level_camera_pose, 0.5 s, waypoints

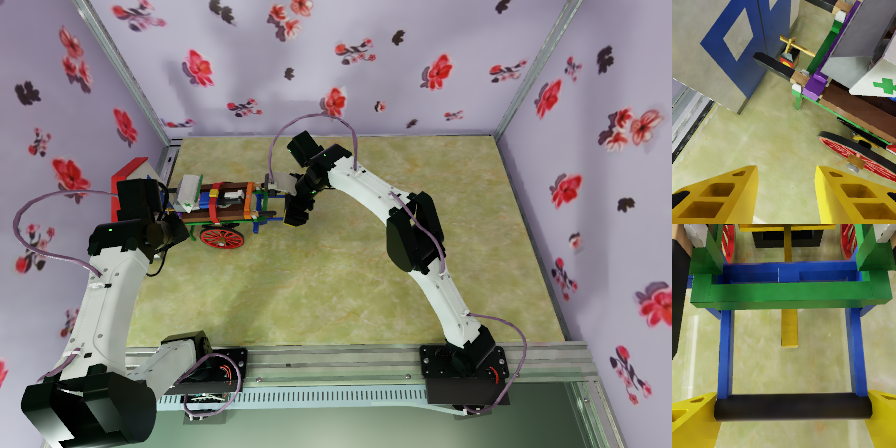R -131 748 491, -58 82 -1, -3 0 100, 79. L -388 659 362, -30 82 49, 85 -1 53, 33. Camera 847, 0 86 50, 100 0 0
R467687373442582499497500600079 L403665340470582549585499553033

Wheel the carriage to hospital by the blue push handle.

R467687373442582499497500600094 L403665340470582549585500553033
